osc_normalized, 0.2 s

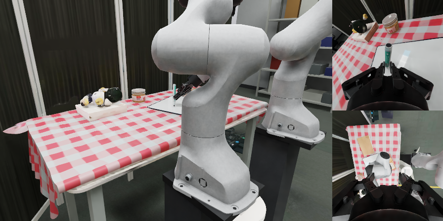R 340 -260 469, 4 -1 -100, -100 2 -4, 85. L 512 -132 60, 45 57 -69, 43 -81 -40, 14. Camera -323 641 378, 72 -60 -33, -64 -77 0

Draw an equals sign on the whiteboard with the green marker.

[0.000, 0.000, 0.000, 0.000, 0.000, 0.000, -1.00, 0.015, -0.057, 0.000, 0.000, 0.000, 0.000, 0.98]
